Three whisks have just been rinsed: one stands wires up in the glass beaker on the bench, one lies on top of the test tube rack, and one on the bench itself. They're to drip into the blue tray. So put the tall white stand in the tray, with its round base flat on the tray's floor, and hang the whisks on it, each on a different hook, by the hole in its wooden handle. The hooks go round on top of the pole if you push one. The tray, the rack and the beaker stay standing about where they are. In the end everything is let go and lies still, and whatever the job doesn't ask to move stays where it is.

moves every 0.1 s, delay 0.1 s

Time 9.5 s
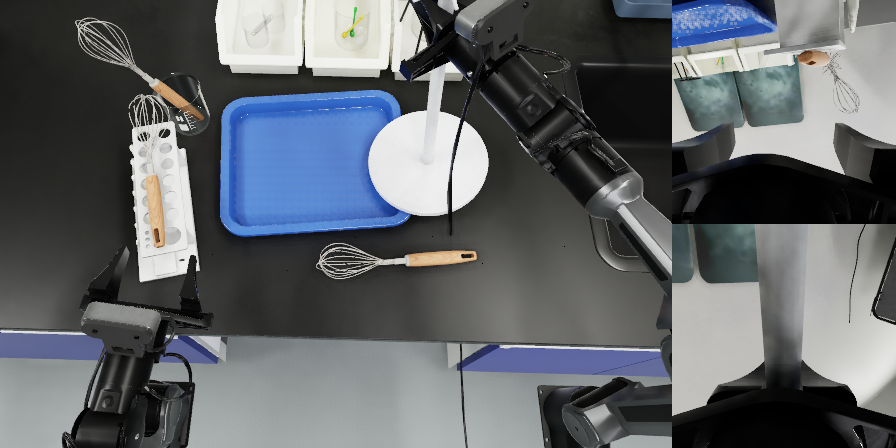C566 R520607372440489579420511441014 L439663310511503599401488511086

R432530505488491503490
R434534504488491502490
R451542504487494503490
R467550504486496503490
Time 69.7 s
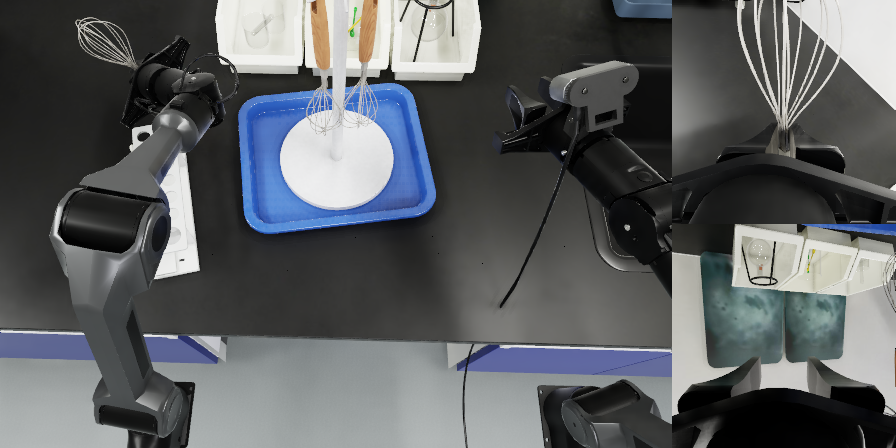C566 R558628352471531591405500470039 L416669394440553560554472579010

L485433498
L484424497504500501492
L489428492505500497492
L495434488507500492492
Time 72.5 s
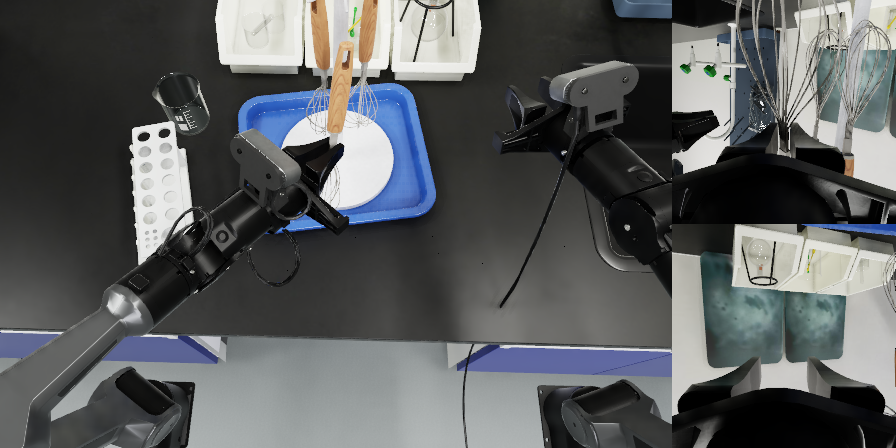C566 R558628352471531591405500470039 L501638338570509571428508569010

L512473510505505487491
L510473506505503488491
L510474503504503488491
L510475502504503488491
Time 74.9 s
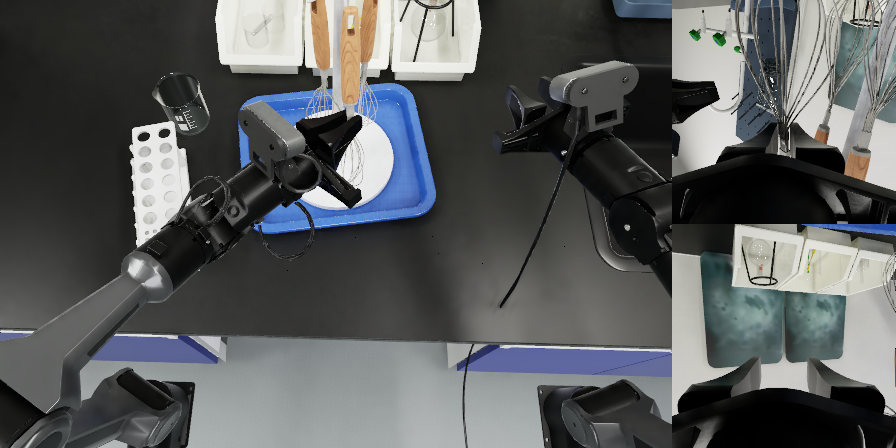C566 R558628352471531591405500470039 L506631344574497567434515573010

L500499501
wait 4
L498500501
L498500503
L498501504
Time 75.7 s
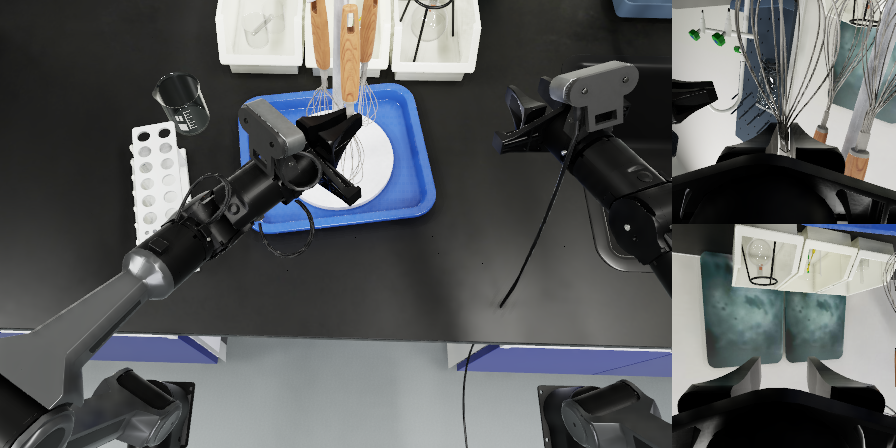C566 R558628352471531591405500470039 L506631345574497567434515573010

L499501504
L500502504
L500501504
L500501504
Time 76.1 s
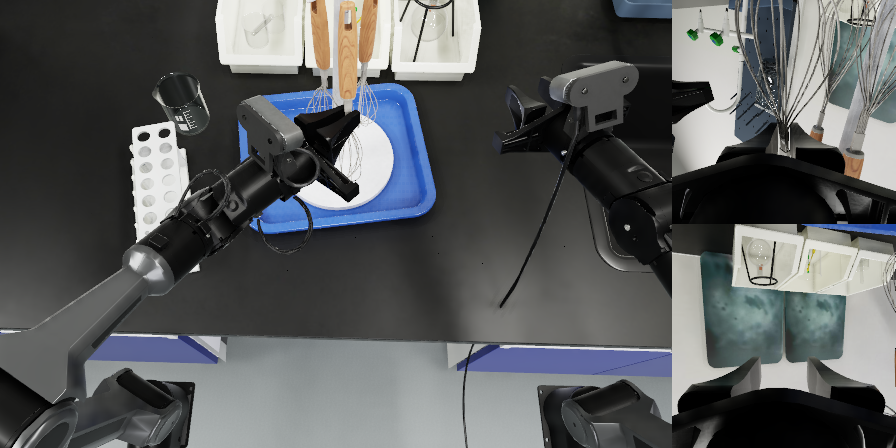C566 R558628352471531591405500470039 L506632346574497567434515573010

L500500505
L500501506
L499502507
L500505508
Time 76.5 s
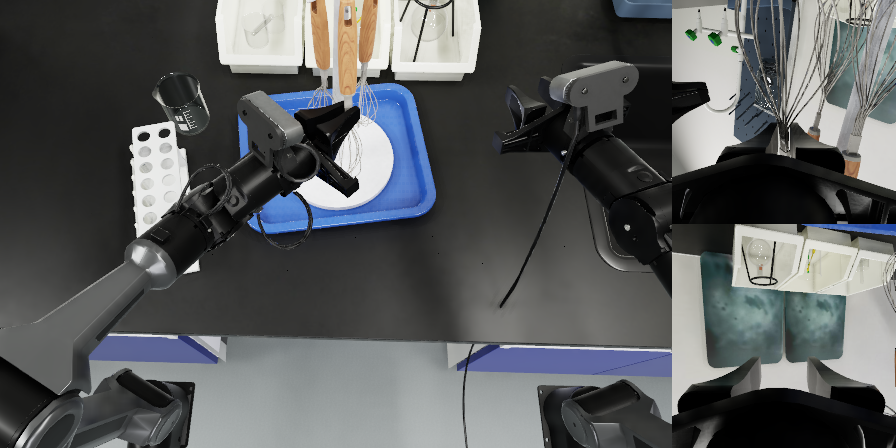C566 R558628352471531591405500470039 L506632348574497567434515573010

L500506508
L500506507
L499506507
L499503504
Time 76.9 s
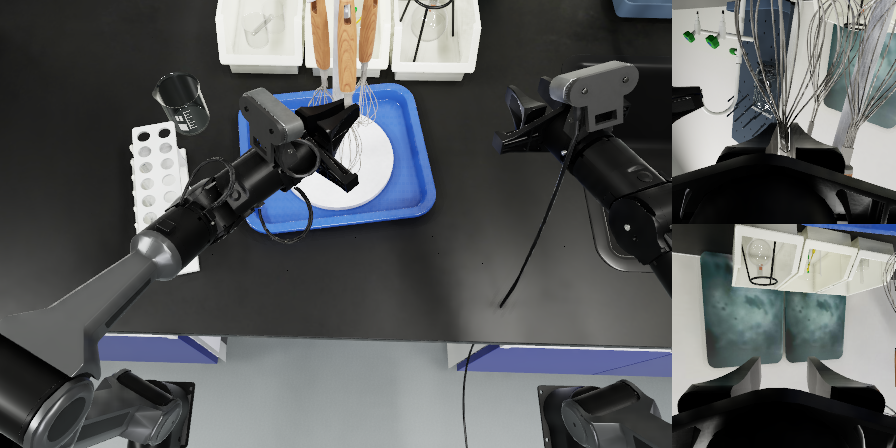C566 R558628352471531591405500470039 L506634350574497567434516573010

L499501502
L499501501
L499501501
L499501501
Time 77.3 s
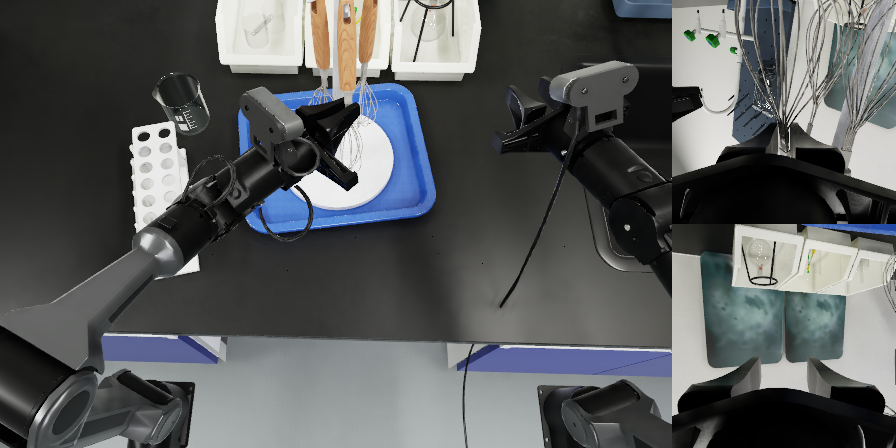C566 R558628352471531591405500470039 L506635351574497567434516574010

hold
hold
L499501501500499500532
L499502501500499500532
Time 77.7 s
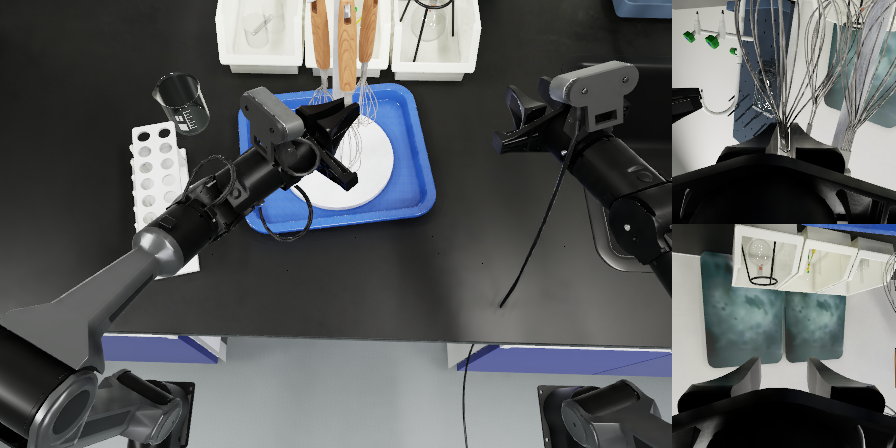C566 R558628352471531591405500470039 L506635351574497567434515574014

L494502496499499500523
L490503490
L479502479
L471500469
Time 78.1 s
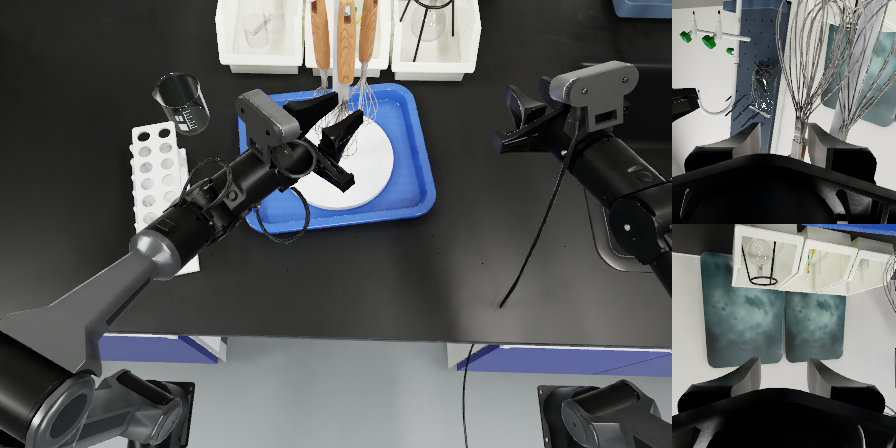C566 R558628352471531591405500470039 L503635350573497568433515573040

L464487466503500499500
L461476467506499498500
L467454481512496496500
L473438495516493494500
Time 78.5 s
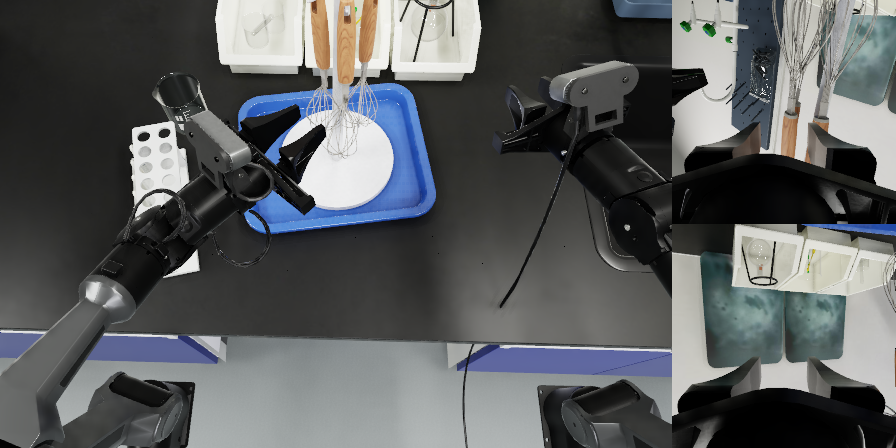C566 R558628352471531591405500470039 L491628341571491569432512572040

L478427508518491493500
L480420514519489492500
L482426516517489492500
L482435517514489493500
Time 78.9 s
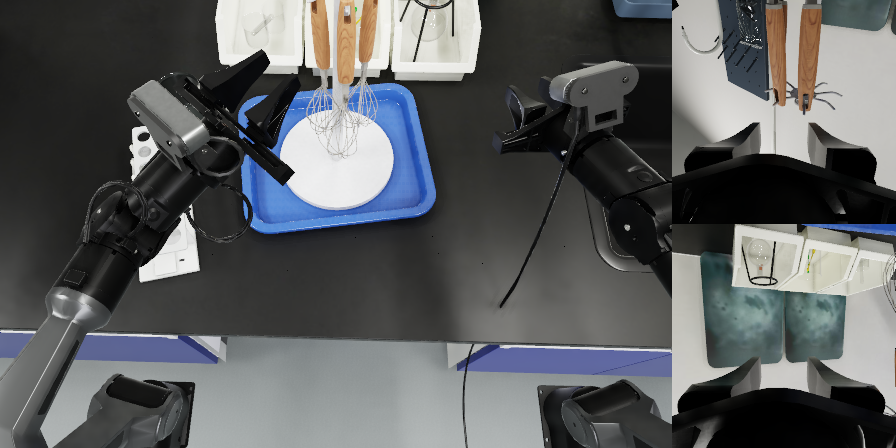C566 R558628352471531591405500470039 L485601341565468569427501569040

L486459518507492495500
L490478518502493497500
L494497516498495499500
L496506515496496500500
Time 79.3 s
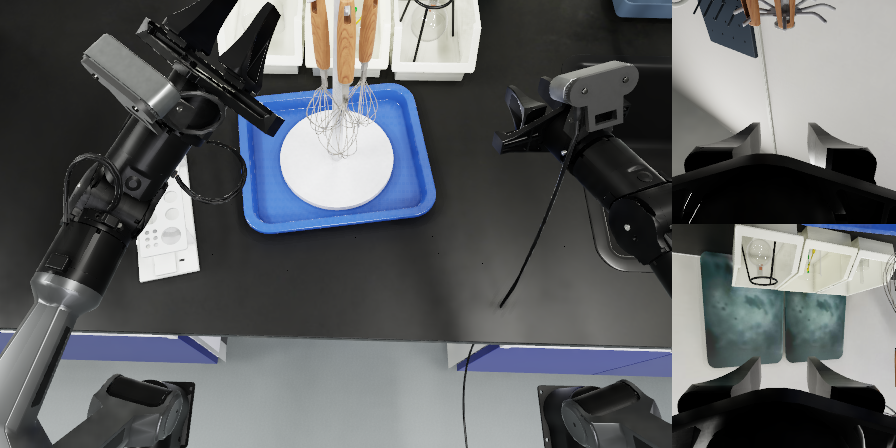C566 R558628352471531591405500470039 L481583343558453567423496563040

L497510513495497500500
L498511512495498500500
L498511512495498500500
L499511512495498500500
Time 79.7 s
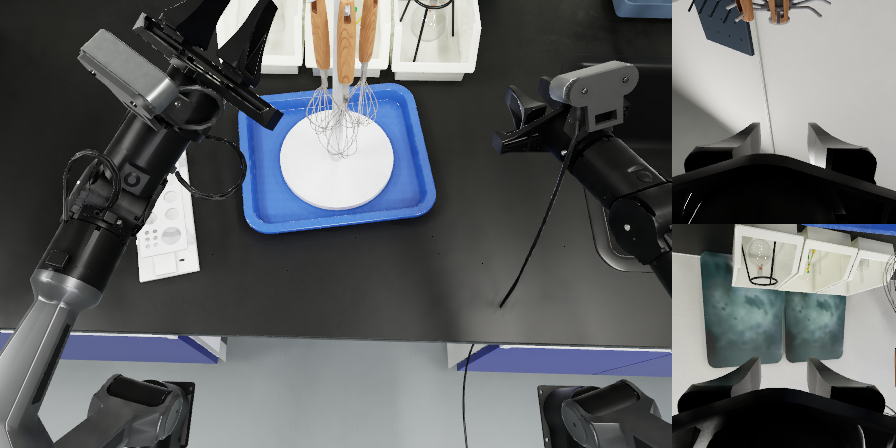C566 R558628352471531591405500470039 L480582344557453568422496562040

L498509510496498500500
L499506506
L500502502
hold
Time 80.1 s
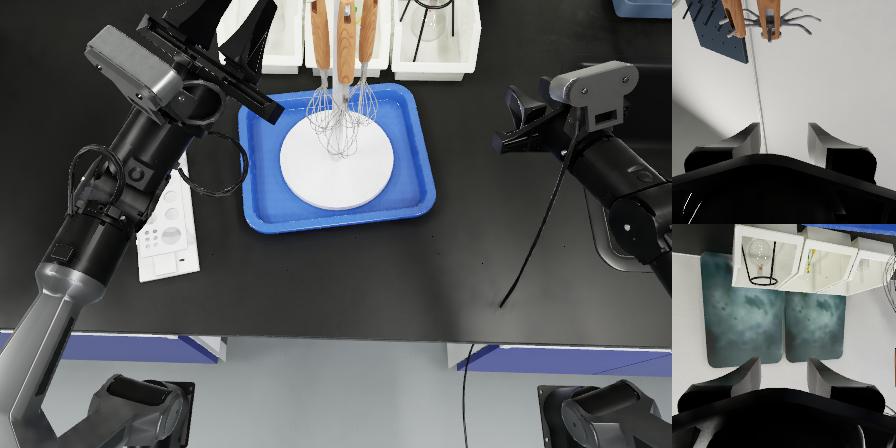C566 R558628352471531591405500470039 L480585347555456571421499561040

hold
hold
hold
hold
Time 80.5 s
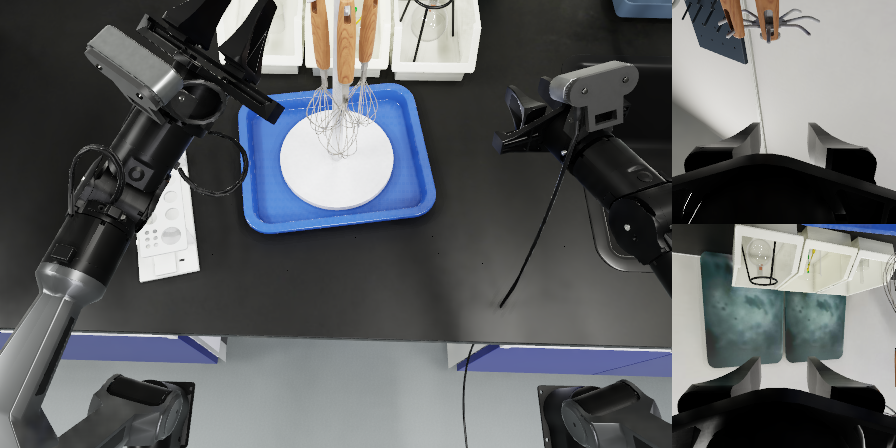C566 R558628352471531591405500470039 L480585347555456571421498561040

hold
hold
hold
hold
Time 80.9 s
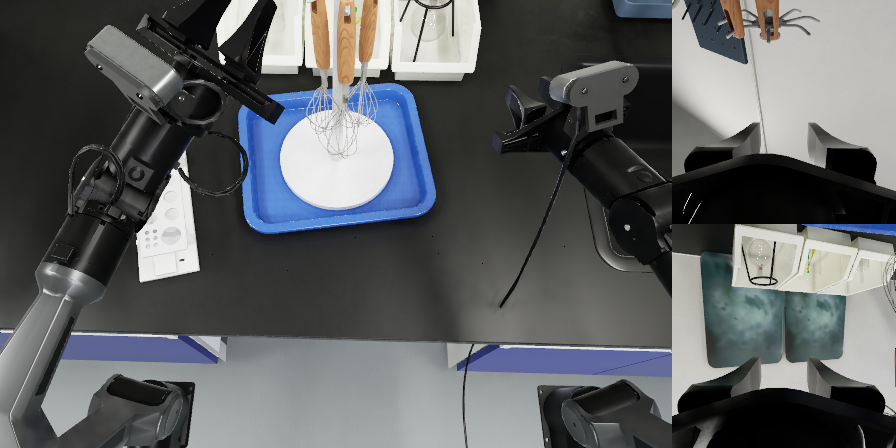C566 R558628352471531591405500470039 L480585347555456571421498561040

hold
hold
hold
hold
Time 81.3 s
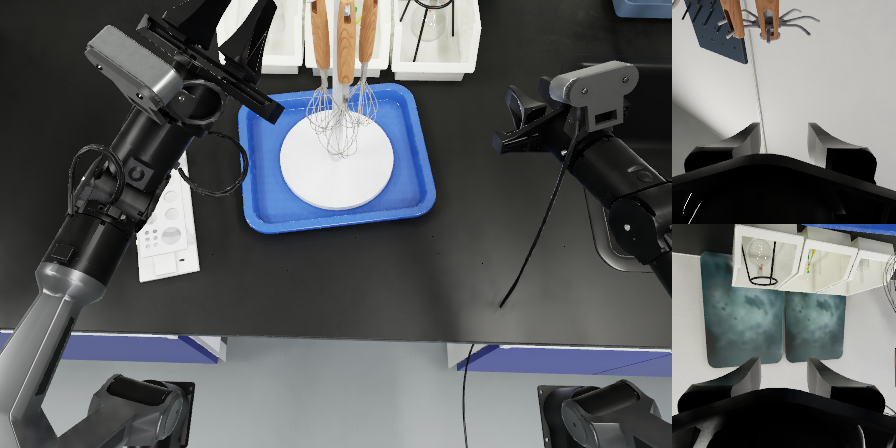C566 R558628352471531591405500470039 L480585347555456571421498561040

done
